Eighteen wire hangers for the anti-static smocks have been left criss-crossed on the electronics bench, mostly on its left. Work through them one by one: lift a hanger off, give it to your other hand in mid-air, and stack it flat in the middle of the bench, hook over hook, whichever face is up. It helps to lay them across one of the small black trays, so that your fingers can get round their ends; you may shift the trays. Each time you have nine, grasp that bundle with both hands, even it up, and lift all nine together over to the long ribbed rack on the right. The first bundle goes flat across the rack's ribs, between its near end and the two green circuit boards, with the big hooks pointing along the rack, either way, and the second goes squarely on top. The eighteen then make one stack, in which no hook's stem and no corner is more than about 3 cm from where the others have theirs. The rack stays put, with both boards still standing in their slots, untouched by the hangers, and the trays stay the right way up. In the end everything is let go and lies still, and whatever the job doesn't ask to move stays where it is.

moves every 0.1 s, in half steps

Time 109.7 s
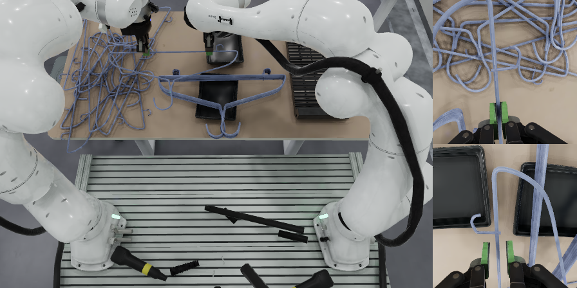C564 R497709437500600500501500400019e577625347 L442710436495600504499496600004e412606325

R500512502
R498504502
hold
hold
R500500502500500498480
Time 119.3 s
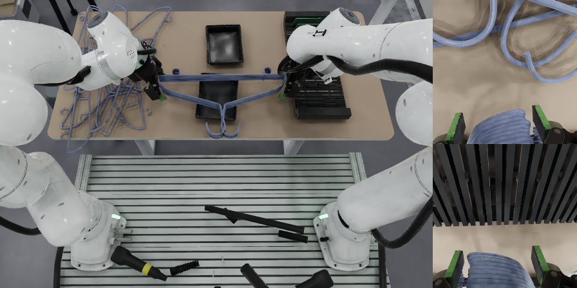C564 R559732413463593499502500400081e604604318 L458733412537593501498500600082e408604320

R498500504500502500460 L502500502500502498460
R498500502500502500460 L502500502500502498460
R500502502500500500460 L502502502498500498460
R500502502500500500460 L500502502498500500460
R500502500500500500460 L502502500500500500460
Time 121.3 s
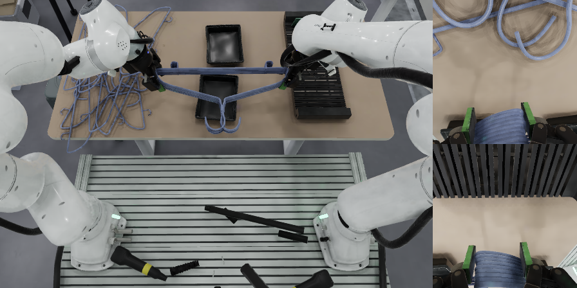C564 R558722413463593499502500400054e606603312 L457722412537593500499500600058e401603314

L504496502
R500496500 L502494502
R500494502 L502494504
R500494502 L502494504
R500494500 L502494502
R500496498 L502496500
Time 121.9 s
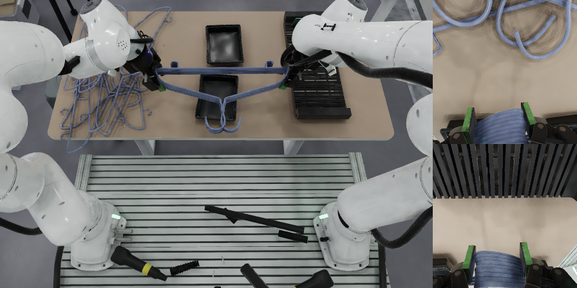C564 R559721414463593500502500400054e606603312 L458722413537593501499500600058e401603315

hold
hold
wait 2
R514490507 L516490507
R531480514 L533480514
R551482525 L555482525
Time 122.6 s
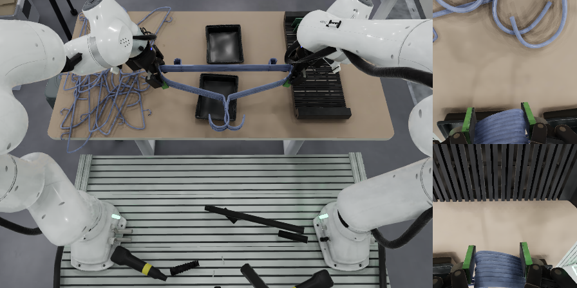C564 R563719415463593500502500400054e607603311 L462719414537593501498500600058e403603315

R562492529 L566494531
R553500527 L558504529
R553500527 L556502529
R554498529 L558500529
R555500527 L560502529
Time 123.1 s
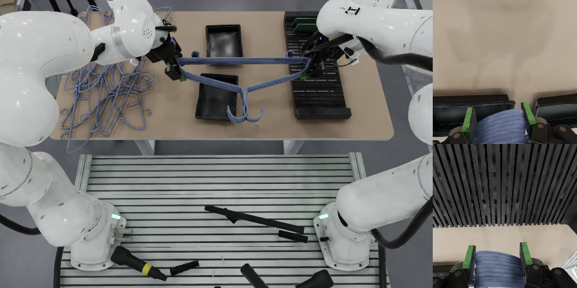C564 R578718422463593500501500400054e609603314 L477718421537593501498500600058e413605322

R558502529 L562504529
R556500529500502502490 L558502531
R553500527 L558500529
R555502527 L560502529500502500490
R556502529 L560502531
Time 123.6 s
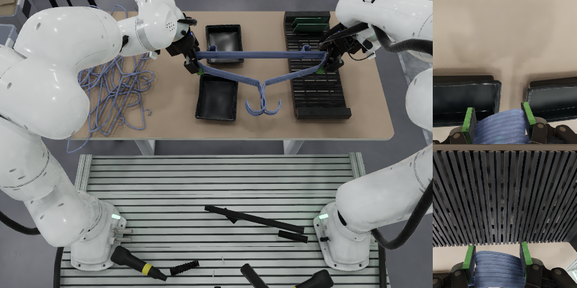C564 R593718428463593500501500400054e610605320 L492718428537593501499500600058e423609328

R556500529 L558502529
R558500529 L562504529
R556500529 L560502531
R553500527 L558502529
R555502527 L560504529
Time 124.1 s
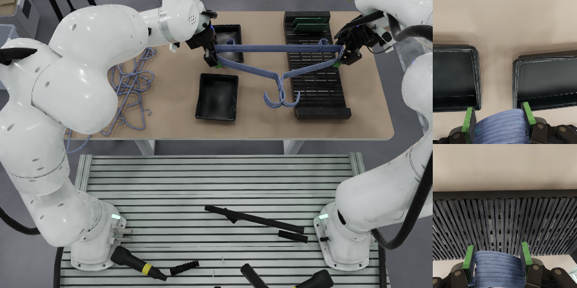C564 R608718435463593500500500400054e612607327 L507718435537593501499500600058e433616335

R556502529 L560504531
R556500529 L560502529
R556502529 L560502531
R556500529 L560502531
R553502527 L558502531
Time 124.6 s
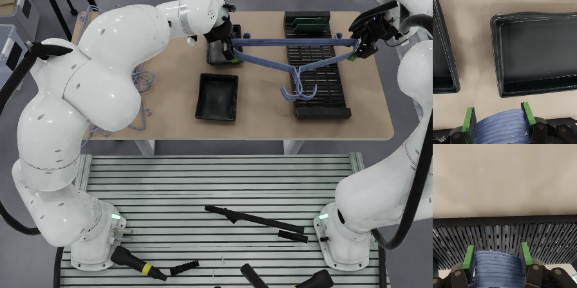C564 R623718442463593500500500400054e614610335 L522718441537593501499500600058e442624341

R555504527 L560504531
R556504529 L560504533
R553502527 L558504531
R555512527 L560512529
R553518527 L558520531500502502490
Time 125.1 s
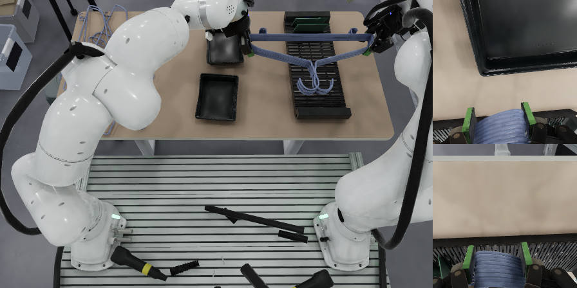C564 R638719448463593500500500400054e618615344 L537720448537593500499500600058e449636348

R549520526 L554520529
R537536518 L541538522
R523550515500500500490 L527552517
R510558507 L514560509
R504550506 L508552508
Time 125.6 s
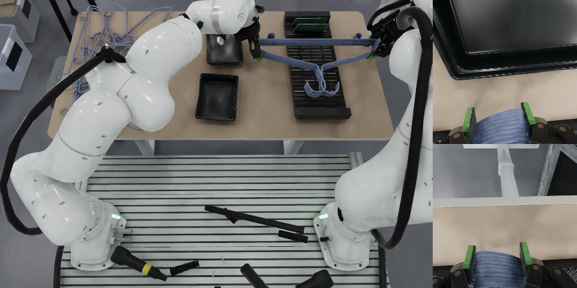C564 R645730452464593500500500400054e620622352 L544731452537593500499501600058e454649355

R496530500 L500532502
R496524500 L502524502
R498514500 L504516502
R498508500 L504508502
R498502500500500502514 L502502502500502498514
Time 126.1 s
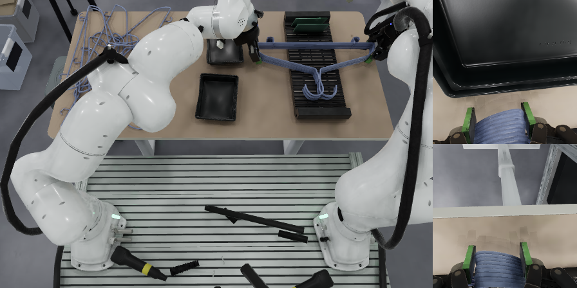C564 R645734452464593500500500400054e620623353 L544735452537593500499501600058e454650355

R498502500500500502506 L502502502500502498506
R498502500500500502509 L502502502500502498509
R502504500500498500505 L498506502
R510504497500500498508 L492510504502504504508
R508504498500500498505 L492506504502502502505
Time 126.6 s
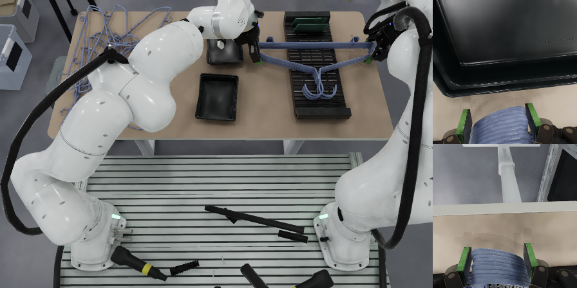C564 R644734452463593500499500400066e620622353 L545735452537593500500500600070e454650355

R522460499500500498505 L478458501500504502500
R536416500 L462414498500506502500
R526384497500500496500 L432408495500520506500
R502390494498500494500 L416438494500532508500
R462434494497500490500 L418484496498532506500
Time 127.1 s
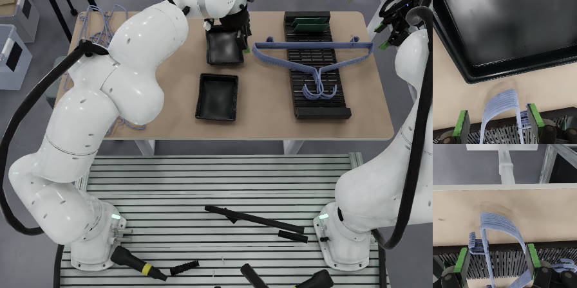C564 R648712452466594500500500400068e620618347 L531719452534594495516500599072e448641354

R443462489498500492500 L426494496500528504500
R437478483500500492500 L429502492500526506500
R437484481502500494500 L429502492500526506500
R435490479500500494500 L428498496500526506500
R433502475500502494500 L428498496502526504500
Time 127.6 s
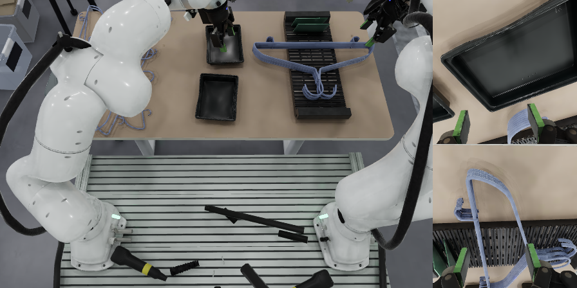C564 R631707448471596499501499400068e615612338 L513718452527596488539500592072e441635354

R461504486500502494500 L456500494502516502500
R469498488 L456500494502516502500
R471498487500500496500 L444502495502522504500
R453500484 L424500496500526506500
R455498484502500494500 L422496494502526506500
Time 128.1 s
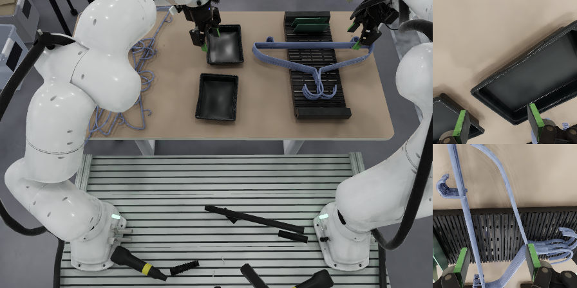C564 R620707445475597499501500400068e612609332 L497718452522597485556500583072e436630353

R465500486 L430498494504526506500
R467500488500502496500 L428500494504526504500
R455498486500502494492 L426500496502526504500
R449498483500500494492 L428502496502524504500
R443498481502500494486 L436500493502524504500
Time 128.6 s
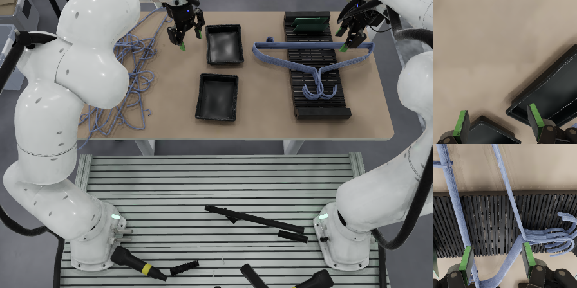C564 R608707441479598499501499400060e610607327 L479718451515598484573500568072e431626352

R447500481502502494493 L438500495504522504500
R447500483502502494488 L440500495504522504491
R445498481500500494494 L440500495504522502491
R447498483500500494489 L438500495502522502488
R447498481500500494493 L438500497504520502495
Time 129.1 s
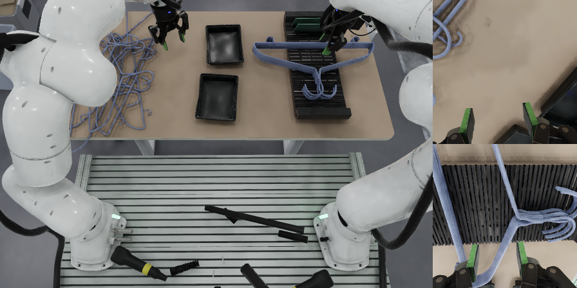C564 R594706437483599499501499400043e608605322 L463717451509598485585500552059e426621349

R447498481502502496488 L440500497504520502490
R447498481502502494493 L440498495504522502494
R447498483500500494488 L438500495504522504490
R445498483500500494494 L440500495504522504495
R447498483500500496488 L442502495504522502491
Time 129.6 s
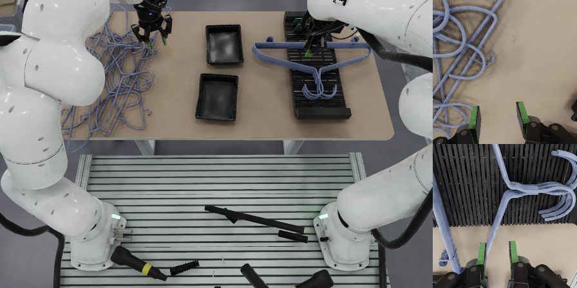C564 R579706432488599499501500400027e606604319 L448717450504599487594500535046e421618346

R447498481500502494494 L438500497504522500495
R447498483502502494492 L436500497504522502490
R447498485502500494500 L440500493504522502494
R447498483502500494500 L442500495504522502490
R447498483 L440500495504522500495
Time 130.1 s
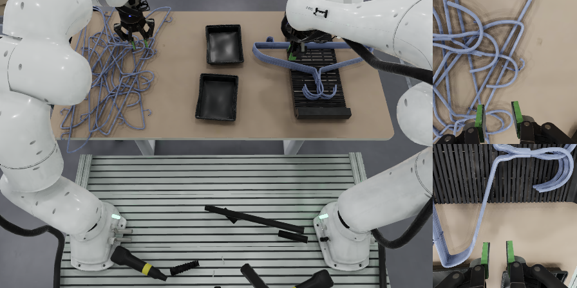C564 R565705428492600500501500400019e604604318 L433717450501599490599500516032e416614343

R447498483500502494500 L438500495504522500491
R447496485 L440500495504522500495
R447498483500500494500 L440500497506520502491
R445498485500500494500 L442500497506522502495
R447498485500500492500 L442500495504522500500
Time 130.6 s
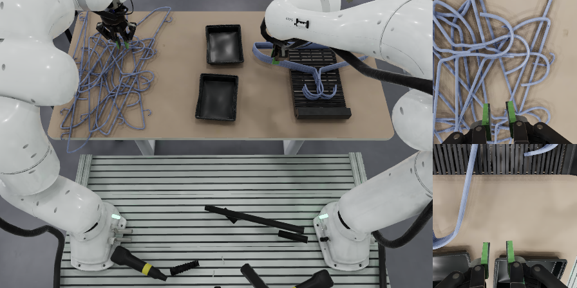C564 R551705423497600500501500400019e601605318 L417716450500600494600500496020e412612339

R445498485500500494500 L440500493504522500500
R447498485 L438500497504522500500
R447498485500502496500 L442500495504522500500
R470498494 L466500496502512500500
R490500499 L470500496502510500500
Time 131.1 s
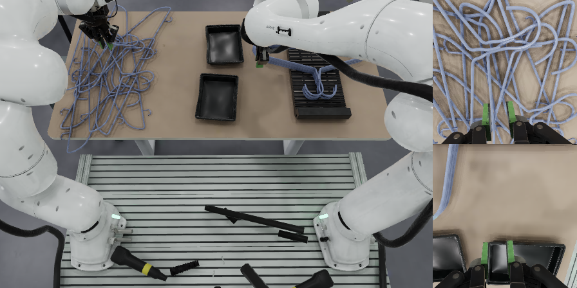C564 R539704420500600500501500400019e598605320 L404716449499600497598500481020e408610337

R506502504 L472500495502514500500
L460500496502514500500
L476500497502508500500
L486500499502506500500
L484502497502506500500
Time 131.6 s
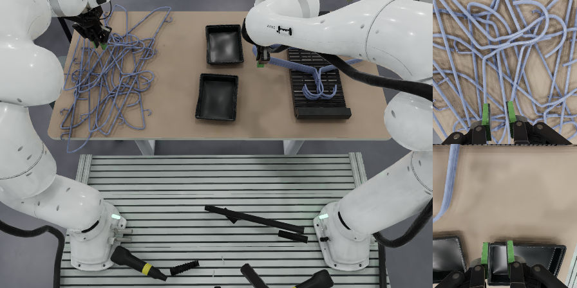C564 R539704420500600500501500400019e598605320 L398716449500600499596500473020e406610336

L478502495500506500500
L484500495500506500500
L488500499
L484500499500504500500
L482500499502506500500
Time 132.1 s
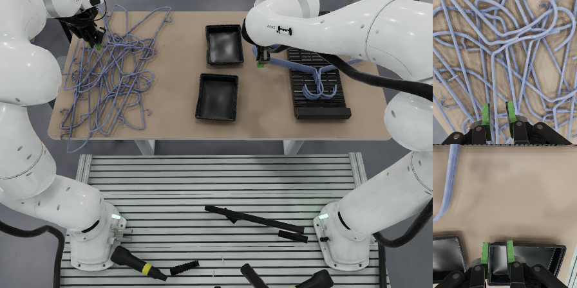C564 R539705420500600500501500400019e598605320 L394716449500600500595500469020e405609336

L490500499
L498502496
L500500496
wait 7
R482500507 L500524500
R465502514 L500546500
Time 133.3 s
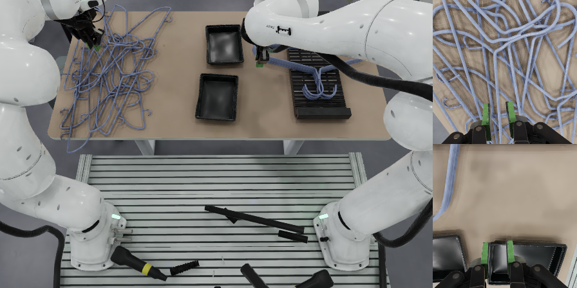C564 R537704421500600500501500400019e597606321 L393718448500600500595500468020e405609336

R449504521 L500558502
R447504521 L502552504
R447500521 L502536502
R447500519 L500532502
R449504521 L500524504
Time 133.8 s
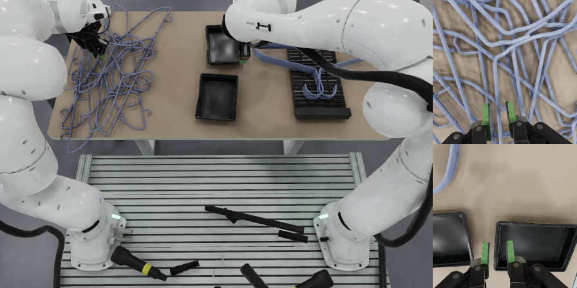C564 R524705426500600500501500400019e591610329 L393729448499600500595501468020e406611340

R447504521 L500518502
R447502521 L502510502
R447500521 L502504502
R449502521 L502502502500500498480
R447502521 L500502502498500498480
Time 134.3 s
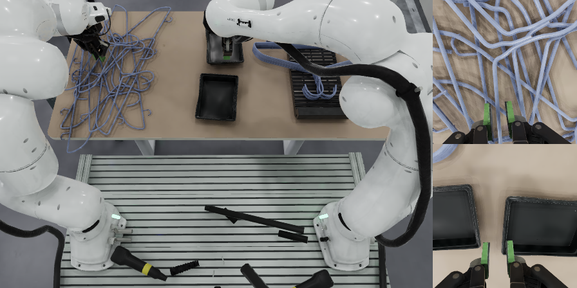C564 R510706431500600500501500400019e583616337 L393731448500600500595500468012e406612341

R447502521 L500502502498500498483
R447500521 L500502502500500500493
R447502521
R447502521
R469502514 L500480498
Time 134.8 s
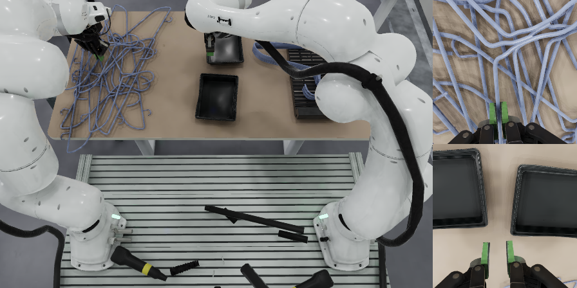C564 R497707435500600500501500400019e576623344 L393731449500600500595500468004e406612341

R492498504 L498460498500502500496
R506496500 L507446486500516500496
R504498498 L517450471500526500496
L532472460500530500496
L536486460502530500496
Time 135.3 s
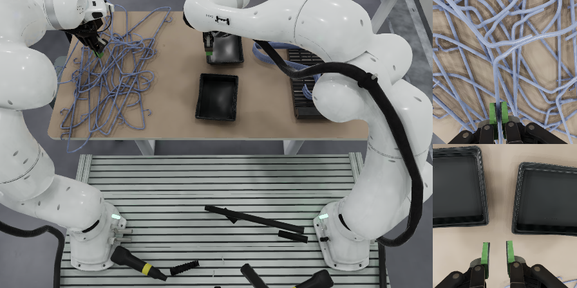C564 R497707436500600500501500400019e575624345 L397721443501600500587499450004e404608332

L540496460502530500496
L538496462502532500496
L540494460502534500496
L538494462502534498496
L540496462502534498496
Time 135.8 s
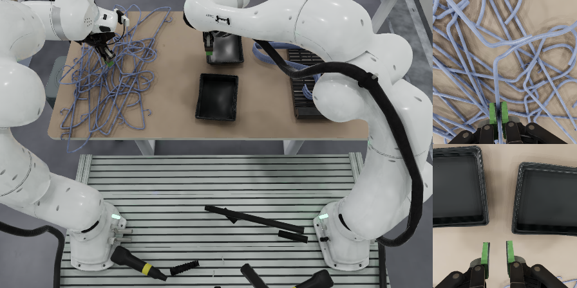C564 R497707436500600500501500400019e575624345 L408720433502600500568499426004e403605323

L540496464502534500496
L544496466502534500496
L544494466502536498496
L542494468502536498496
L545494470502536498496
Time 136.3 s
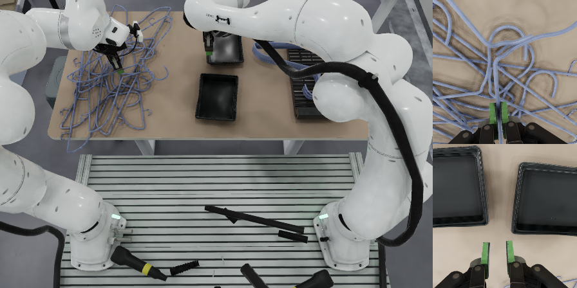C564 R497707436500600500501500400019e575624345 L420719424503600500540499408004e402603315

L547496472502536500496
L547496474502536500496
L547496474500536498496
L549494476500536498496
L549494478500536498496
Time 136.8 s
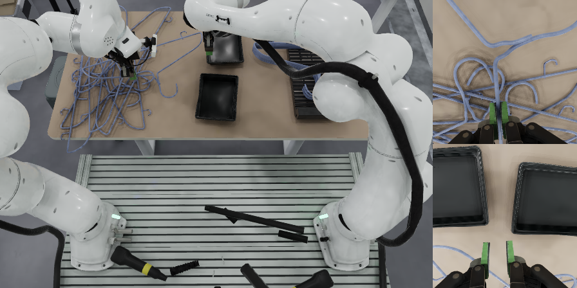C564 R497707436500600500501500400019e575624345 L433718417504600499506499400004e402602311

L553494477500536498496
L547494480500532498496
L539494484500526498496
L531496488500520498496
L518498493500512498496
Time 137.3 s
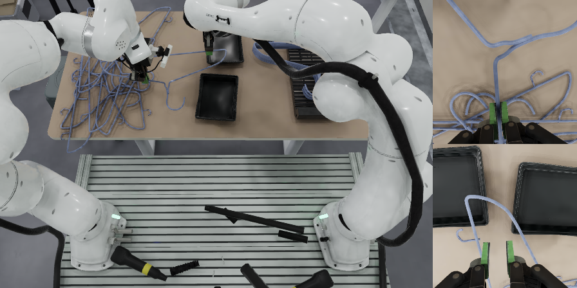C564 R497707436500600500501500400019e575624345 L443718413504600498482499402004e403602310

L514498495500508498496
L514496495500508500496
L520496493500510500496
L516496495500508500496
L512498497500508500496
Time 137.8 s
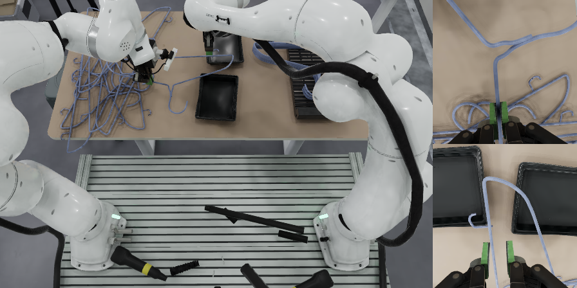C564 R497707436500600500501500400019e575624345 L447717411504600498474499403004e403602310

L514498497500508498496
L516498497500508498496
L510498499
hold
hold
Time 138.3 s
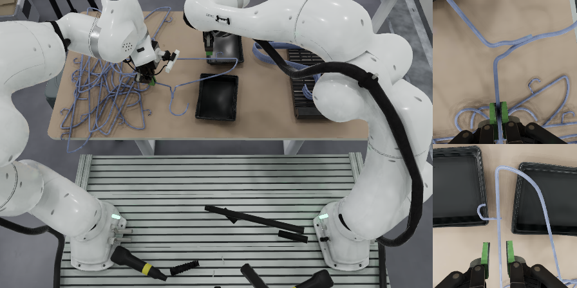C564 R497707436500600500501500400019e575624345 L449717410505600497470499405004e403602310

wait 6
R502520498
R504540498
R502548500
R502540502
R500524502
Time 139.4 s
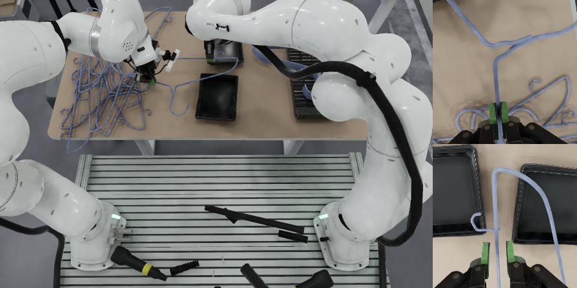C564 R497715435500600499501499400019e575625346 L449717411505600497470499405004e403602310

R500520502
R500512502
R500506502
hold
hold
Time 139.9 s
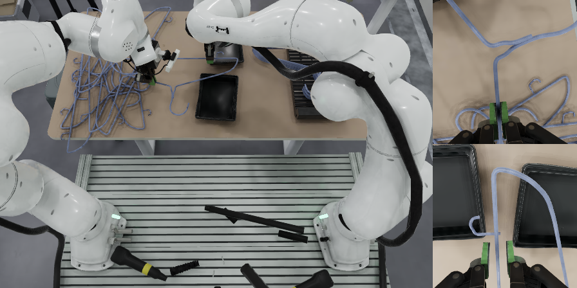C564 R497717435500600499501499400019e575625346 L449717411505600497470499405004e403602310

R500500502502500500480
R500500502502500500480
R502502500500500498482
R502500500500500498491
L498498500500500500516
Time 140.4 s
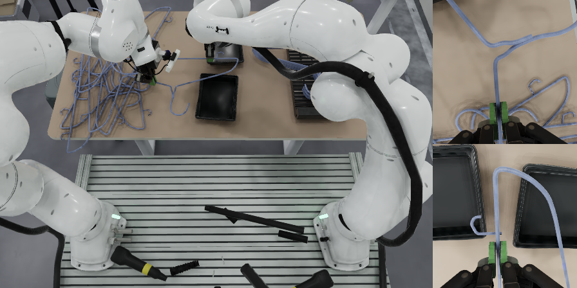C564 R497717435500600500501500400004e575625346 L449717410505600497470499405005e403602310

L498498500502500502516
L490470504500490502515
L486442509500480502506
L486444507500484500500
L477474517500478502500
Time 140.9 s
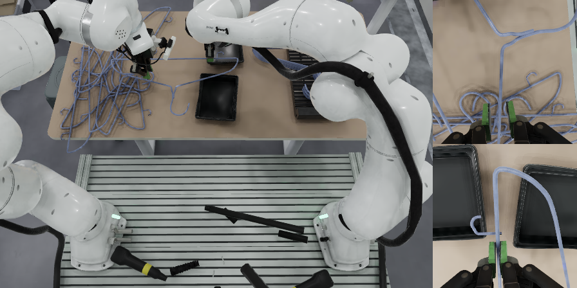C564 R498718435501600500501500400004e575625346 L446708413505600498482499402020e402602307

L469500528500466502500
R522502491 L458500540500462502500
R545502484 L462498538500462502500
R559500477 L462502536500462502500
R557498477 L462502536500462502500
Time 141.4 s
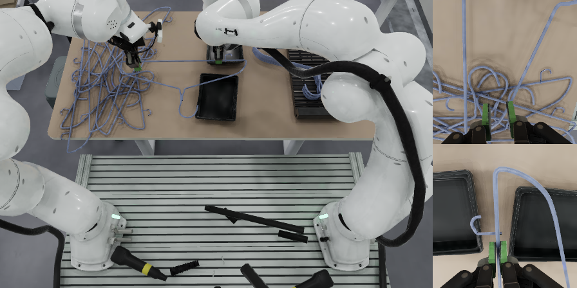C564 R506718432502600500500500400004e579620342 L436708422504600500518499402020e403602312

R551502477 L462504536500462502500
R553504477 L462508538500462502500
R555502477 L464510538500462502500
R555502477502498502496 L462512538500462502500
R553504477 L464510536500464502500
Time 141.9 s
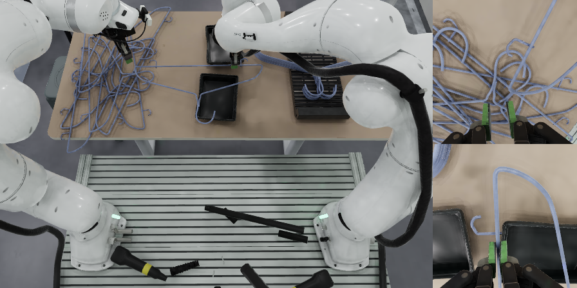C564 R520718427501600500501500400004e586613335 L426710431503600501551499414020e404604318

R553508477 L464512536500464502500
R553510477 L464512538500462502500
R553510479 L462512538498462502500
R551514477 L464510538498462500500
R551516479 L464510536498462500500
